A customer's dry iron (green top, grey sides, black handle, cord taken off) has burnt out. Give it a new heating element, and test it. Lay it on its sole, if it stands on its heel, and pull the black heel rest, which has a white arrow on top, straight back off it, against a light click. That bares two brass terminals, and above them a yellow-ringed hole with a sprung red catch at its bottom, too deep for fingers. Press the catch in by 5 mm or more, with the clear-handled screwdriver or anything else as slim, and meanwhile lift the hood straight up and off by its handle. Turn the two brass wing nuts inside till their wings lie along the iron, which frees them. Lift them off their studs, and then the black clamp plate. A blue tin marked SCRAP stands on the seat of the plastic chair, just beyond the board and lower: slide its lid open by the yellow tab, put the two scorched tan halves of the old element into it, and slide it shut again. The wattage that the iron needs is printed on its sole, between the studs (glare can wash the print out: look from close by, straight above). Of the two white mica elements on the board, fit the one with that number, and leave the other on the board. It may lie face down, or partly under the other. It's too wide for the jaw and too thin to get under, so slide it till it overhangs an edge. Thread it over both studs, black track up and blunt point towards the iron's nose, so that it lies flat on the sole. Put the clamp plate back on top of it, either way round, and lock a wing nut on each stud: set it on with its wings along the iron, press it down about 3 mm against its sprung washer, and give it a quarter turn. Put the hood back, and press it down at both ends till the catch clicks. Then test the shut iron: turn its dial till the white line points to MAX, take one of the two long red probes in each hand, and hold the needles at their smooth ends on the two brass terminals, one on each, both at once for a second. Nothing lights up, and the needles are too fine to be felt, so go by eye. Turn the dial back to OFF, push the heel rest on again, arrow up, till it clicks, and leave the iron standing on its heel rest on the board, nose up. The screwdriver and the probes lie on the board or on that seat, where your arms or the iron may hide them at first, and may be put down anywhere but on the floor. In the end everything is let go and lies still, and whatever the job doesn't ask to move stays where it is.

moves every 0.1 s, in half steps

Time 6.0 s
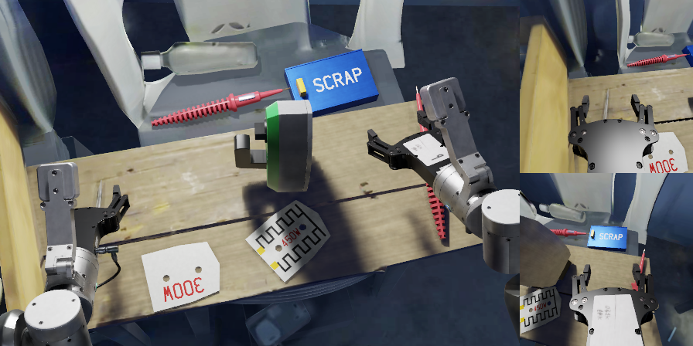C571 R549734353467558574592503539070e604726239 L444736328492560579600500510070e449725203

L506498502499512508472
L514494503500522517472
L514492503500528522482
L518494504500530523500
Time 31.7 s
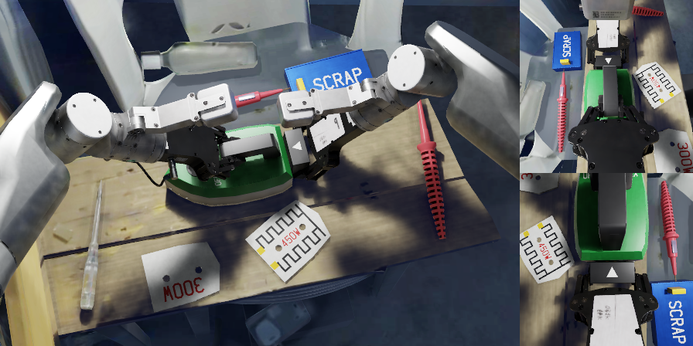C571 R515758350440579485477500597056e604685302 L494741345571568515522499402022e421666266

R506500502502500494490
R510500502
R516500504
R513500505
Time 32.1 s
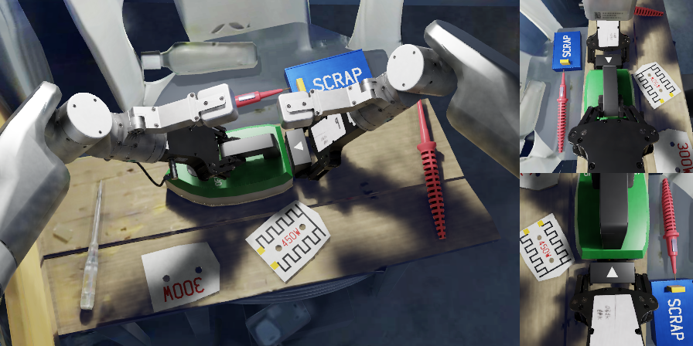C571 R516758350441580486476500597056e605684302 L495741345572568515522499402022e421666266

R515502506
R517502506
R513500505
R507500503
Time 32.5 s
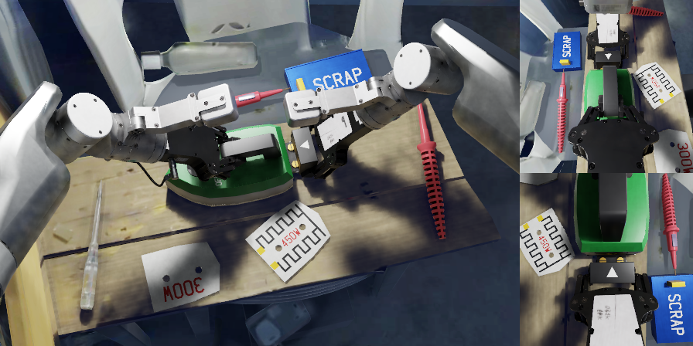C571 R518758351442580486476500597056e606684301 L495741345572568515522499402022e421666266

R504500501
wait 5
R524500505 L500500500500500500514
R547500507 L500500500500500500512
R557492490 L486488497500500500509
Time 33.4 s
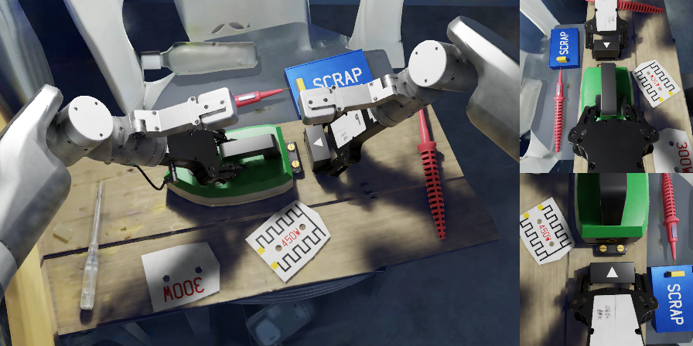C571 R524758351442580486476500597056e610683300 L494742344571569514522498402031e421666265

R557486468 L477464500
R549484461 L471458502
R550486459 L470466499501492503500
R551486455 L466472494499484504500
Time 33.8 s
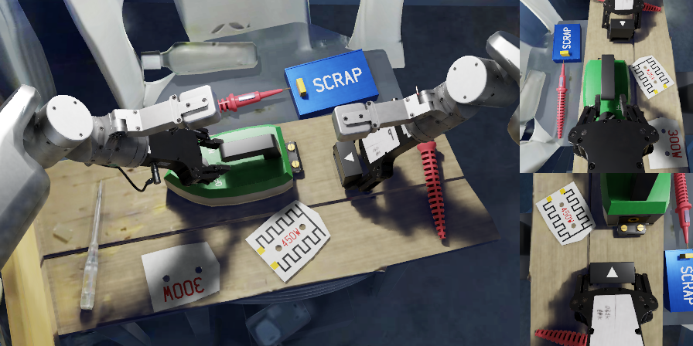C571 R535755344442580486476500597056e621680294 L488738342569570516526497403032e417663261

R554486454 L466474489497482503500
R552492453 L468484488496480505500
R551498449 L471490487495478507500
R551502449 L472492483496478505500
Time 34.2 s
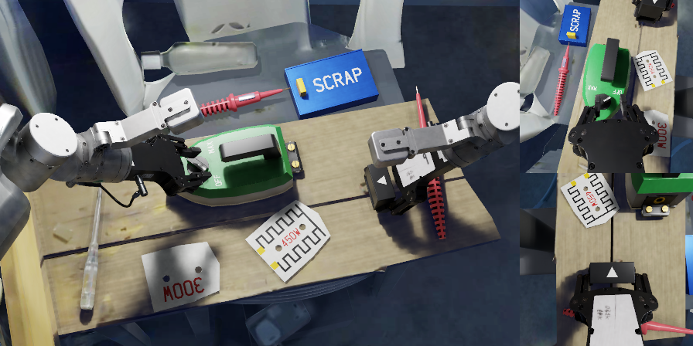C571 R546754334442580486477500597056e632676285 L481738339563574523541494409032e411661254

R549502448 L471492485496478505500
R550504446 L471496485493476506500
R546504447 L475494486496478505500
R538512457 L470494482493474506500e479508460
